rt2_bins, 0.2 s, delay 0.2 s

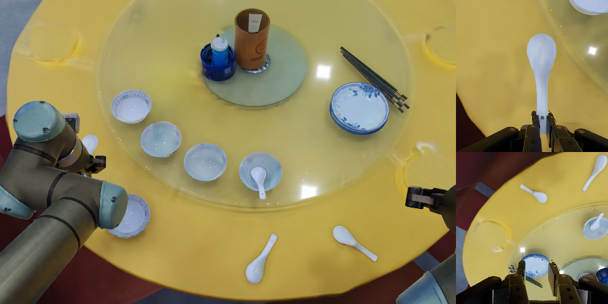R 380 -302 421, 50 2 -87, -3 100 0, 30. L 420 387 126, 15 9 -99, 29 -96 -5, 11. Camera 84 -37 1003, 47 10 -88, 21 -98 0

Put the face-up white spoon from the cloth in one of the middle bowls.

0 128 128 128 128 128 128 168 137 121 131 129 136 113 255
